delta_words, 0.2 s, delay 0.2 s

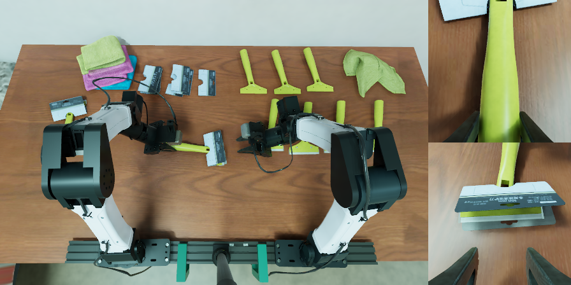R 97 744 257, -82 56 -5, -5 1 100, 37. L -127 765 264, 62 78 -5, -7 -1 -100, 27. Camera 794, 1 94 34, 100 -1 0

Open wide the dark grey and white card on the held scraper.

R left 22 down 29 cw 1 tipleft 2 close 1 L left 3 down 2 away 1 tipleft 4 close 27
